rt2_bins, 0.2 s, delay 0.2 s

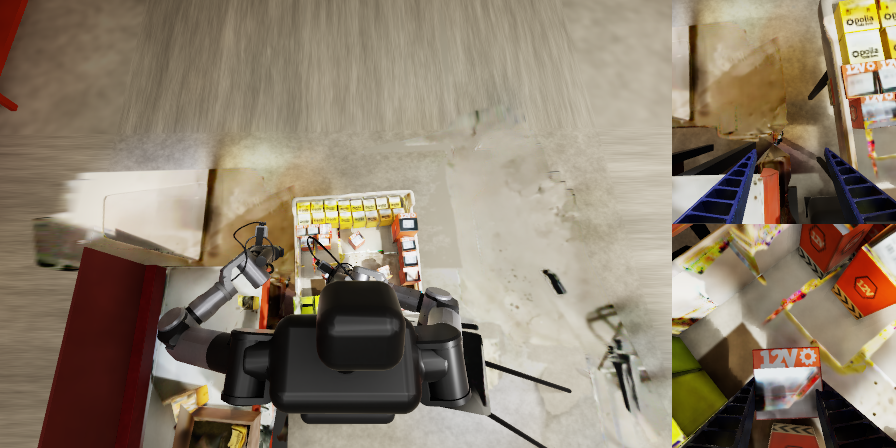R 275 51 78, 26 42 -87, 85 -53 0, 51. L 373 293 172, 50 -2 -87, -3 -100 0, 70. Camera 71 9 1450, 30 1 -95, 0 -100 -1

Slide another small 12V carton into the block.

0 128 128 144 128 128 128 99 128 128 128 128 128 128 83
